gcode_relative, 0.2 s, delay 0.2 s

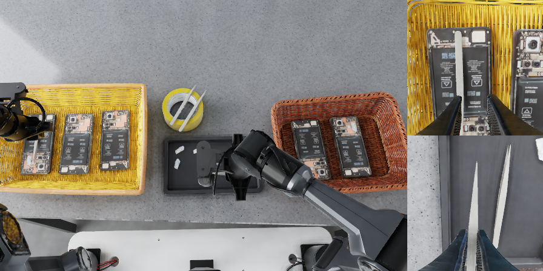R 201 -77 74, 7 8 -99, 100 -1 7, 8. L 312 401 79, 21 -1 -98, 1 -100 1, 24. Camera -1 4 861, 35 -2 -94, -2 -100 1

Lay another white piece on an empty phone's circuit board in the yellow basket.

T1 G91 G1 X3.2 Y-21.8 Z5.9 A1.2 B-0.6 C-5.8 S1.5
T2 G91 G1 X-3.8 Y-24.0 Z4.6 A0.5 B-0.4 C-1.3 S24.5
